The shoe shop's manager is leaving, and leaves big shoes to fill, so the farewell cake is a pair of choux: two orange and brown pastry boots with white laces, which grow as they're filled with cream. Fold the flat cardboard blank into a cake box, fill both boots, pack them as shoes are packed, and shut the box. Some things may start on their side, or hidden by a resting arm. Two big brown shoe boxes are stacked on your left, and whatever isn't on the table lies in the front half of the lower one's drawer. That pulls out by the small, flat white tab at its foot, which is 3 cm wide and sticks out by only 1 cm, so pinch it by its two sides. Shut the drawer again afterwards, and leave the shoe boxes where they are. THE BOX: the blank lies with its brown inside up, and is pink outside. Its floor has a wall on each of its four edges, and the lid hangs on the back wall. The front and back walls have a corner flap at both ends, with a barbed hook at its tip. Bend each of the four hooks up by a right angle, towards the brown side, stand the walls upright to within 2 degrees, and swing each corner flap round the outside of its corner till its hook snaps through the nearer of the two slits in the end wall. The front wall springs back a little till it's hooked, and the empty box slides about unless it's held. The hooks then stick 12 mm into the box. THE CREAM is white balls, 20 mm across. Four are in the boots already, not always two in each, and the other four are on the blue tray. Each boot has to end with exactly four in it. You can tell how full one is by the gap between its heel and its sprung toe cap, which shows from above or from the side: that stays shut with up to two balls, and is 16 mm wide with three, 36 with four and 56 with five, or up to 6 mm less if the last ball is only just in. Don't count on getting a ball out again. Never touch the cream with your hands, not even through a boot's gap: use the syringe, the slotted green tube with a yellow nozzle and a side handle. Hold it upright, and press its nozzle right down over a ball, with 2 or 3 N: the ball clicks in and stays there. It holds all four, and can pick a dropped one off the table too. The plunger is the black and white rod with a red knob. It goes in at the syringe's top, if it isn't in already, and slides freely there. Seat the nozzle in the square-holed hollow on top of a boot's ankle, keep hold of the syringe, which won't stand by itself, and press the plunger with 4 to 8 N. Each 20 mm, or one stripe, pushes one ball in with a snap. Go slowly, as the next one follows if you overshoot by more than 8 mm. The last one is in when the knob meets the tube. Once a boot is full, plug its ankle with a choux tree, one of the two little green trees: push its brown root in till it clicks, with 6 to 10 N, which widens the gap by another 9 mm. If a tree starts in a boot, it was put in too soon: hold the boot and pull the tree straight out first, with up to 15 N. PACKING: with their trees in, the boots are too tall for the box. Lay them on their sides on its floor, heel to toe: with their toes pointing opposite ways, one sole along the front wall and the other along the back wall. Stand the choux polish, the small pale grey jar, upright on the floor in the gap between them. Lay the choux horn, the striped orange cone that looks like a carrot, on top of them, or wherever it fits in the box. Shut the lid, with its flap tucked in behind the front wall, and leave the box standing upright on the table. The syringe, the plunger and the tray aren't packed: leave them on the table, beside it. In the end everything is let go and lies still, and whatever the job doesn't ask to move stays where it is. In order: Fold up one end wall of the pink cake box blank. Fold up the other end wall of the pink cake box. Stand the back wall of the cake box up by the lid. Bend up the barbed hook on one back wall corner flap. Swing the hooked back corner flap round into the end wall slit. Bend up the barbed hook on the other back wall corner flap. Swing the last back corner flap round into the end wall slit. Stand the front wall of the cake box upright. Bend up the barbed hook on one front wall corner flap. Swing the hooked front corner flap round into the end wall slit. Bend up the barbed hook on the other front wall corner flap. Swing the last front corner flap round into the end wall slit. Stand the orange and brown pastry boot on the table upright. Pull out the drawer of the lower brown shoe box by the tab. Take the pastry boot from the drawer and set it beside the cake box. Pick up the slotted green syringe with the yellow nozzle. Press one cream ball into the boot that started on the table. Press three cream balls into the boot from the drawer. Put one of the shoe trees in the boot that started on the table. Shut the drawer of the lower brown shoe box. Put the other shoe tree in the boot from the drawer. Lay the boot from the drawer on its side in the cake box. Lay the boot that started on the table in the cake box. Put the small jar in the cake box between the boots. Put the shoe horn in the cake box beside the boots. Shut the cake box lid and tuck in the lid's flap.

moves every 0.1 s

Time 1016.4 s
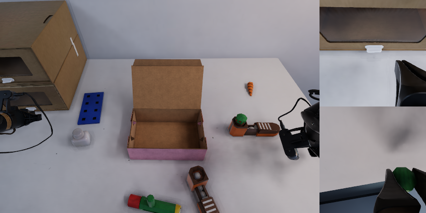C550 R613631321544589508506488599031 L390634366498565576600502500000

R462487487517510515490 L503502495
R462487488517509515490 L503502495
R462487488517509516490 L502502495
R462487488517509517490 L502503495
R461487488517508517490 L502502495
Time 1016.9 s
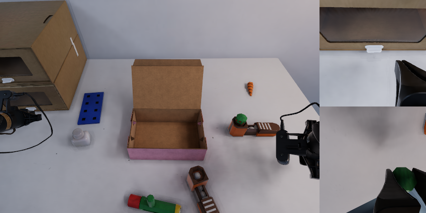C550 R600626314529593523522470593031 L390634366498565576600502500000

R461487489517508518490 L503502495
R461487489517507519490 L503503495
R462486489517506519490 L503503495
R461486488517505520490 L502502496
R461485488516505521490 L502502496
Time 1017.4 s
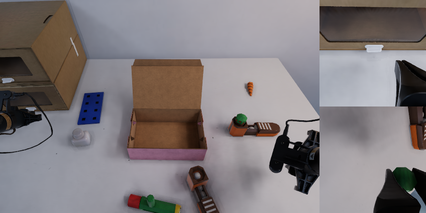C550 R587623307510590541539458582031 L390634365498565576600502500000

R461485488515504522490 L502502496
R461485489515503522490 L502502496
R461485488514502523490 L502502496
R461484488512501524490 L502502496
R461483488511500525490 L502502496
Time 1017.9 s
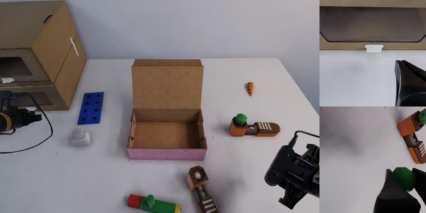C550 R573619301487582556554458573031 L390634365498565576600502500000

R461483488510499525490 L502502496
R462483487507499525490 L502502496
R462483486505498526490 L502502496
R462482486503497526490 L502502496
R462482486502497526490 L502502496
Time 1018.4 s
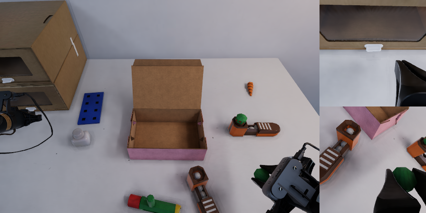C550 R558615295461569561563472572031 L390634365499565576600502500000

R473485491502497518490 L502501497
R476486492499498516490 L502501497
R477486492497498515490 L501501497
R476486491497498515490 L501501497
R483487495499499511490 L501501497
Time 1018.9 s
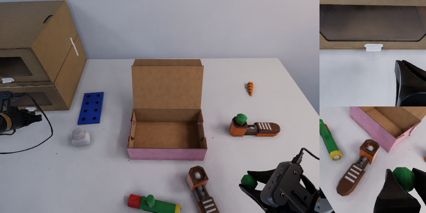C550 R549613291446563556564488576031 L390634365499565576600502500000

R485487496499499510490 L501501497
R487487497500499509490 L501501497
R487487497500498508490 L502501497
R488488498500499508490 L502501497
R488488498500499508490 L501501498
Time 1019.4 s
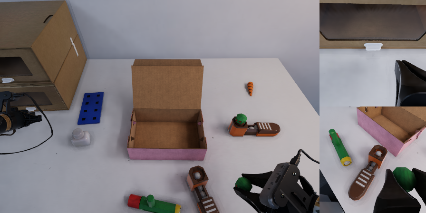C550 R546612289440560553563495577031 L390634365499565576600502500000

R488488498499499508490
R488488497499499508490
R490489498499499507490
R492490500500500506490
R494490501501500504490
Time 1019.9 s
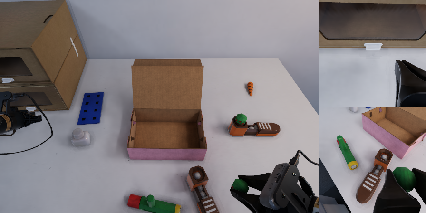C550 R543611287436558551563501578031 L390634364499565576600502500000

R495491502501500503490
R496492502
R497492503
R497492503502500502490
R497492503502500502490
R497492502
R497492502
R497492502
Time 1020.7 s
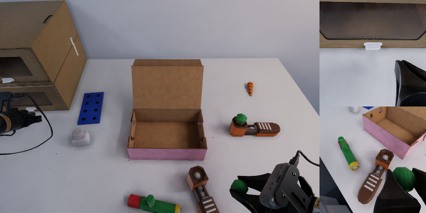C550 R543611287436558551563502577031 L391634364499565576600502500000

R497492503502500502490
R497492503502499502490
R497492503503499502490
R496492502502499502490
R496493501
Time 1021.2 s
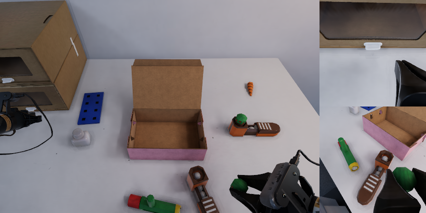C550 R543610288436557551563502578031 L391634364499565576600502500000

R497494501
R497494501
R494488503503499503490
R492482504505498504490
R492482504505498504490
R493485504504499503490
R496489502502499502490
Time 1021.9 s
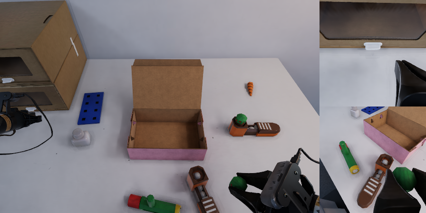C550 R542608288434555552562501578031 L391634364499565576600502500000

R497492502
R498494502
R498496501500500501490
R498497499
R498499499
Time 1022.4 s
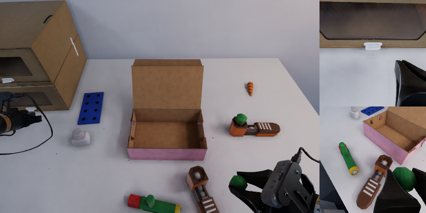C550 R542608288434554552563501578031 L391634364499565576600502500000

R499499499499500500490
R499500498
R499501498499500500490
R499501498
hold
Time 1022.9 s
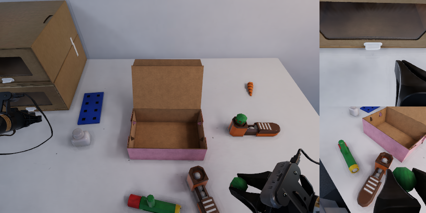C550 R542610288435556552563502577031 L391634364499565576600502500000

R499498500
R498496500
R498496501
R498496501
R498496501
R498496501
R498496500
R498496500
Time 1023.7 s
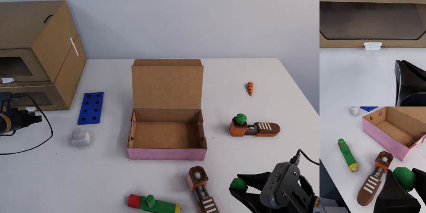C550 R542610288435556552563501578031 L391634364499565576600502500000

R498496500
R498495501
R498495501
R498495501
R498495500
R498495500
R498496500
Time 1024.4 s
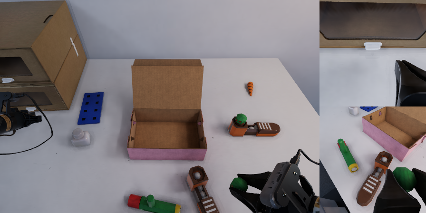C550 R543610288436556552563501577031 L391634364499565576600502500000

R497496500
R497496500
R497496500
R498496500
R498496500
R498496500
R498496500
R498496500
R497496500
R497496500
R498496499
R498496500
R489500507500499499490
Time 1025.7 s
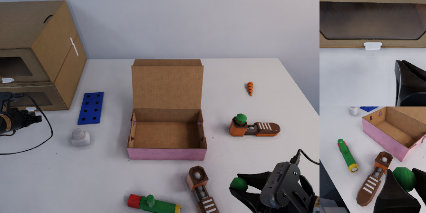C550 R542610288436557551563501578031 L391634364499565576600502500000

R480505514499498497490
R474506521
R471503525503500500490
R470501526505501502490
R471500524505501504490
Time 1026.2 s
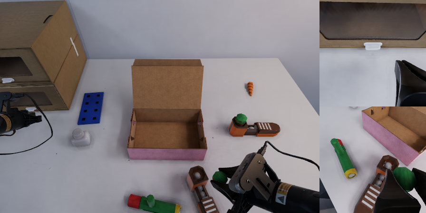C550 R534617295438561549562500578031 L391634364499565576600502500000

R477497519504501504490
R480496516504500505490
R482497514502499505490
R483496513502499506490
R484495511502499506490
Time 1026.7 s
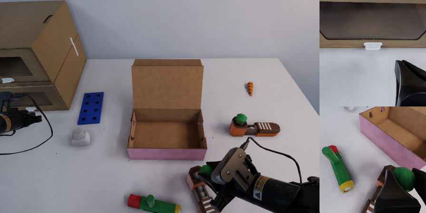C550 R528620300438560551564500577031 L391634364499565576600502500000

R485494510502498505490
R488493508502498504490
R491495506502499504490
R493498505502500503490
R493500505502500503490
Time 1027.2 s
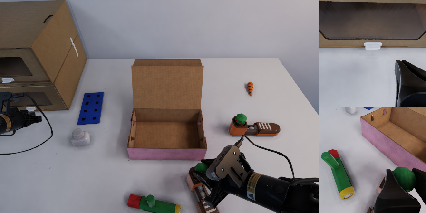C550 R525621302436558551563501578031 L391634364499565576600502500000

R495501504
R496500502
R497498502
R497497502
R498497502
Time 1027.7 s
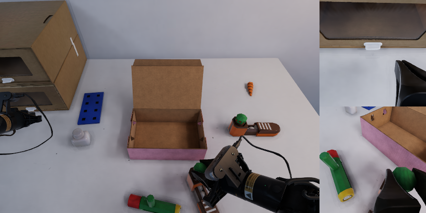C550 R525622302436557551563501578031 L391634364499565576600502500000

R498496502
R498496502
R498496502
R497496502
R497496502
R497496501
R497496501
R497496501
R497496501
R496499502
R495501502502499502490
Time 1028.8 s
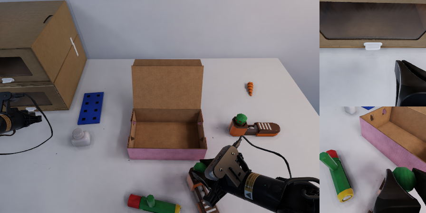C550 R525622302436557551563501578031 L391634364499565576600502500000

R495502502502499502490
R496502502502500502490
R496501502
R497501502
R500508499499500499490
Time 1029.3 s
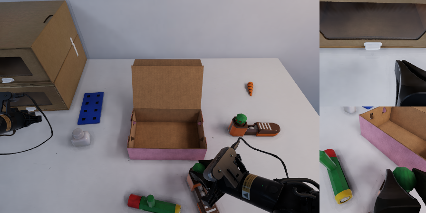C550 R525624303435556552563501578031 L391634364499565576600502500000

R503515496497499496490
R505527491493500492490
R507536486490500489490
R510543481487500486490
R514548477485500484490
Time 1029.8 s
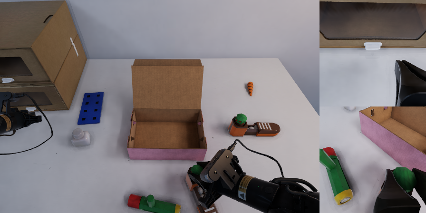C550 R523626303436557551564502577032 L391634364499565576600502500000

R520545480486499484490
R526543482487499484490
R532542483487499484490
R536542485487499484490
R523526489492501490490
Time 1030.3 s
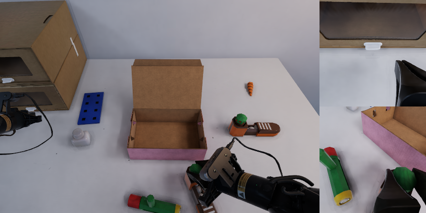C550 R523626304434557549561502579032 L391634364499565576600502500000

R509511492496502495490
R506503494499502497490
R503496497501502500490
R502498498502501501490
R500498500503500503490
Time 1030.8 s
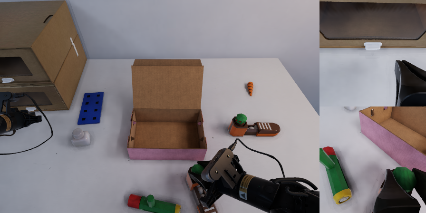C550 R524626303436557551563501578032 L391634364499565576600502500000

R499498500502500503490
R498498501
R498498501
R498498501
R498499501
R498498501
R498498501
R498498501
R498498501
R498498501
R498498501
R498498501
R498498501
R498498501501500501525
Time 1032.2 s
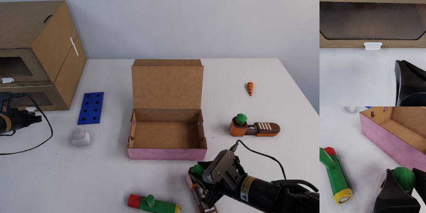C550 R524626303435555552563501578036 L391634364499565576600502500000

R498499501501500501525
R506488493501500500516
R515478486
R519472483
R519471483501500498500
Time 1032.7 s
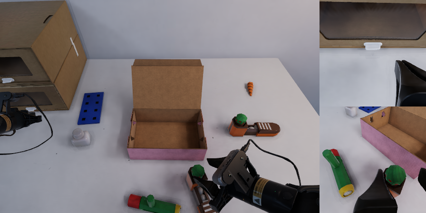C550 R528620300435554553563500578055 L391634364499565576600502500000

R516475486499501498500
R512476490496501499500
R506483494491503500500
R501491497485504500500
R498499498481505499500
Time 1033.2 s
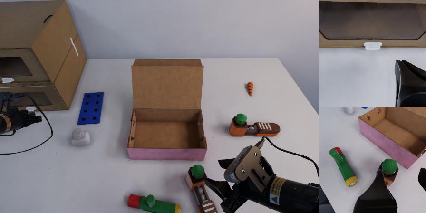C550 R532614296439562550567507574055 L391634364499565576600502500000

R495504499479506498500
R494508500478508496500
R495510500478509495500
R497511501478510493516
R497511501479511491516
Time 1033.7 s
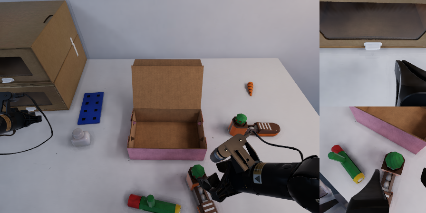C550 R531618297450579535577523560067 L391634364499565576600502500000

R497509502482510490508
R498508501485510491500
R498507500488508492500
R498506499489507491500
R497506500489507491500
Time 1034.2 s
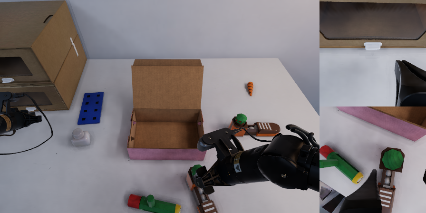C550 R530621298465590524587522544072 L391634364499565576600502500000

R497506500490508491500
R498503499493505494500
R499500499497502496500
R499498499
R498497499
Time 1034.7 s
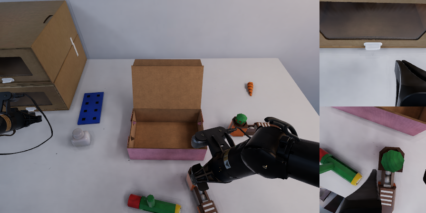C550 R529623298473594520591519537072 L391634364499565576600502500000

R498497499
R498497498
R499498498
R499498499
R499498499
R499498499
R499498499
R499498498
R499498499
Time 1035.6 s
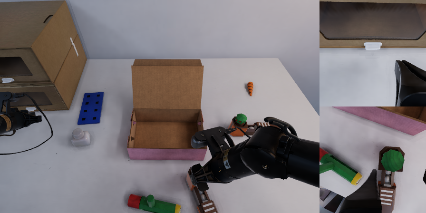C550 R529623298473594520591518537072 L391634364499565576600502500000

R499498499
R498498499
R499498500
R499498500
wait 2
R495510502500501500500
R493519504
R492519505500502501500
R494519504
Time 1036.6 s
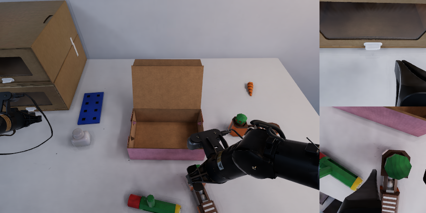C550 R527627299474595519592518536072 L391634364499565576600502500000

R495518503
R495517503
R495514502500501501500
R496511502
R497510501
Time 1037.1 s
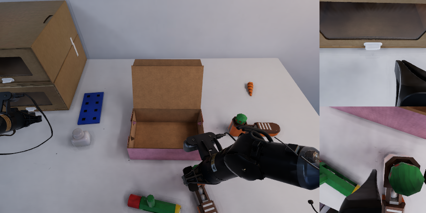C550 R526632301473594520592519535072 L391634364499565576600502500000

R498510500
R498510500
R498510500
R498508500
R499505499
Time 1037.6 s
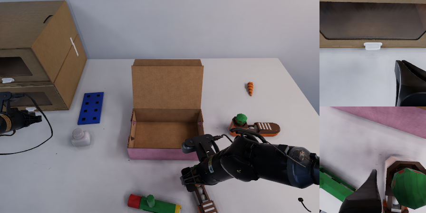C550 R525635301473594520592519535072 L391634364499565576600502500000

R499503498
R500502498
R500502498
R500502498
R500502499
R500502499
R500502499
R500502498
R500502498
R500502499
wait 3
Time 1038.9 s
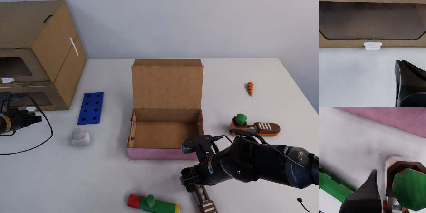C550 R525636301473594520592519535072 L391634364499565576600502500000

R500501499500501500460 L514496494502504500500
R500501499500501500460 L527492488503508499500
R500501499500501500475 L537489485505511499500
R501501499500500499486 L529490490504509499500
R501493499500500500486 L530489489505509499500
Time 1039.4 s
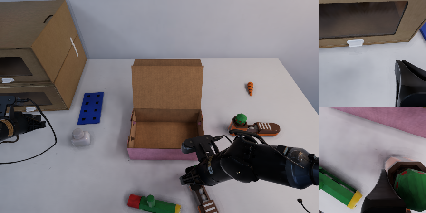C550 R525636301473594520592519534046 L400631358507563577599501490000

R500484499500499500487 L534488488505510499500
R500477499 L540487485505512499500
R499476500 L532490490504509499500
R492471505502498506490 L533490490504509499500
R487467508503497510490 L536489488505510499500
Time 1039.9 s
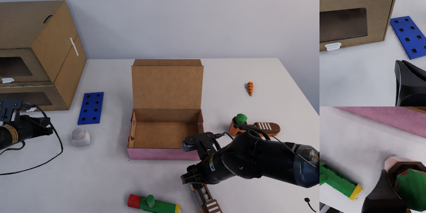C550 R525631301474595518592519535046 L414627351518559579597501477000

R484463509504495512490 L541487486505512498500
R487469508503496510490 L532490490504510498500
R486468508503496511490 L532490489504510498540
R484466509503495513490 L536490486504511499540
R482462511504494515490 L542489483505513499540
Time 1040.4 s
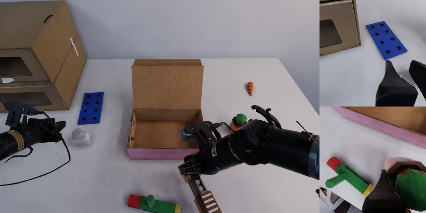C550 R520623303460590518586530541046 L427622345529553579594501465038

R484467509504495513490 L533492488504510499534
R484469509503495512490 L534491488504510499521
R482469509502495513490 L536490486504511499508
R480467511501494514490 L541488483505512499500
R484472509501495512490 L532491487504510499500
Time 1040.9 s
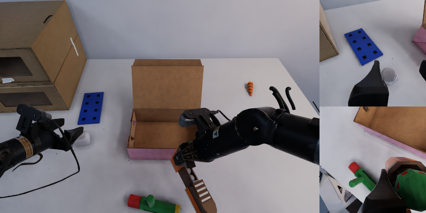C550 R515614307446583515578542546046 L442617338541549577588503452065

R483479509500495511490 L533491487503510499500
R481483509498494511490 L536490486504511499500
R478483511497493513490 L541489482504513499500
R482484509498494511490 L532492486503510499500
R481485509497494511490 L532492486503510498500
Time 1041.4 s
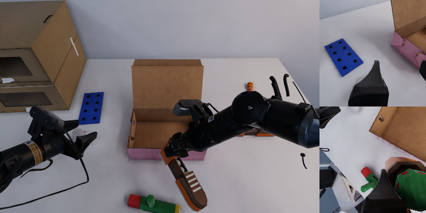C550 R509612311435576508568554550046 L455613331551545573580505441065

R479486510496493511490 L536491484504511498500
R476487511495492512490 L541489482504512498500
R481487508497494510490 L531491487503509498500
R488487504499496508490 L530490487503508498500
R493487501500498505490 L533490486503509498500
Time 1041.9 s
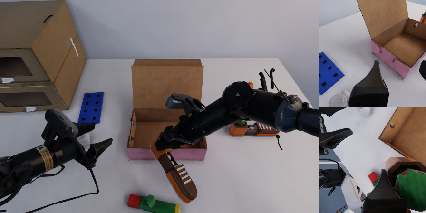C550 R503612315429570499560562550046 L469609323563540567570509429065

R495487501501498504490 L538489483504510498500
R496487500501499504490 L528493488502507498500
R496487500501499504490 L527493488502507499500
R497487500500499503490 L531492487503508499500
R497488500500499503490 L535490485504509499500
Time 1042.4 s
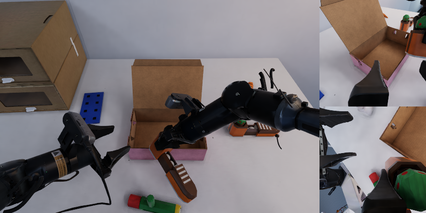C550 R503612315428569499559562551046 L483605315572536559559511420065

R497488500500500503490 L527492488503507499500
R497488501501500503490 L522494490502505499500
R497488501501500503490 L520495492502505499500
R497488501500500503490 L519495493502504500500
R497488501500500503490 L516495494502504500500
